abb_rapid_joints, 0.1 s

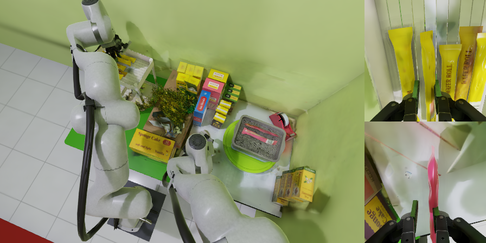R joints -63 -12 110 -151 25 153 43, 310 35 62, 0 0 -100, -29 -96 0, 27. L joints 17 45 20 -59 -15 101 132, 661 613 244, 0 -1 -100, -100 10 0, 27. Camera 107 26 1134, 33 12 -93, 34 -94 0
T_ROB_R: MoveAbsJ [-62.8,-11.8,110.0,-151.5,25.3,153.5,43.4], vmax, fine, tool0;
T_ROB_R: g_MoveTo 27.1;
T_ROB_L: MoveAbsJ [17.3,44.6,20.1,-58.9,-14.6,101.0,132.2], vmax, fine, tool0;
T_ROB_L: g_MoveTo 26.6;

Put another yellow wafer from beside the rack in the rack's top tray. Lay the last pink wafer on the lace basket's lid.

T_ROB_R: g_MoveTo 26.7;
T_ROB_L: MoveAbsJ [17.6,45.0,20.0,-57.8,-14.6,100.4,132.3], vmax, fine, tool0;
T_ROB_L: g_MoveTo 26.1;
